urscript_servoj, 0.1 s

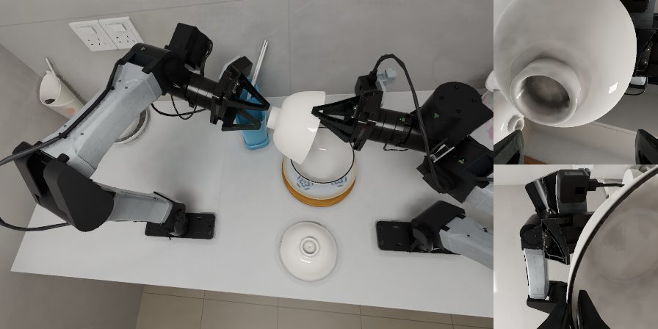R joints 38 43 29 17 -37 92, 166 -53 312, 27 96 3, 1 3 -100, 7. L joints -23 79 72 -65 70 -22, 180 64 289, -26 -91 -33, -4 -33 94, 74. Camera -114 -9 727, 39 18 -90, 8 -98 -16
servoj([0.6559, 0.7543, 0.4978, 0.2941, -0.6396, 1.5987]) # right
rq_move(238) # right
servoj([-0.3929, 1.3734, 1.2489, -1.1341, 1.2204, -0.3780]) # left
rq_move(62) # left

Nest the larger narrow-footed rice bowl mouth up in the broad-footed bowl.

servoj([0.6103, 0.7085, 0.6079, 0.1208, -0.7319, 1.3781]) # right
rq_move(255) # right
servoj([-0.3405, 1.4237, 1.3242, -1.3396, 1.1696, -0.1222]) # left
rq_move(61) # left
